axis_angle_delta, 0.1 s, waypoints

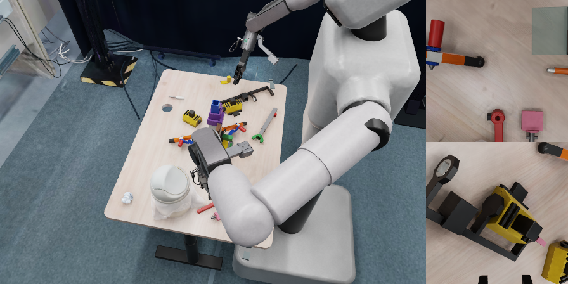R 324 -396 97, 21 58 -79, 18 77 62, 29. L 335 173 129, 1 -2 -100, -64 77 -2, 40. Camera 214 696 1121, 11 -59 -80, -98 -19 0

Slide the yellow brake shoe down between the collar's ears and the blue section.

right position: 0.1 -2.0 -0.1; rotation: -0.72 -0.49 0.50 4.8; gripper: 3.0
left position: 0.0 -0.2 0.0; rotation: -0.84 0.06 0.55 0.8; gripper: 4.0
